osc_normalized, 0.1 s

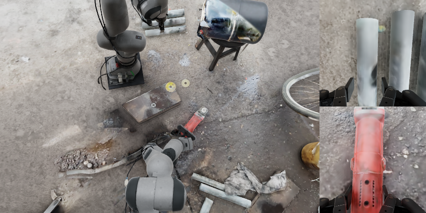R 268 -3 27, 38 32 -87, 65 -76 0, 53. L 256 750 59, 1 1 -100, 3 100 1, 52. Camera 88 -129 1465, 4 23 -97, 98 -18 0

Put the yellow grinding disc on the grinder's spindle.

[0.000, 0.000, 0.000, 0.000, 0.000, 0.000, 0.70, 0.008, -0.059, 0.118, -0.001, 0.001, -0.093, -0.69]
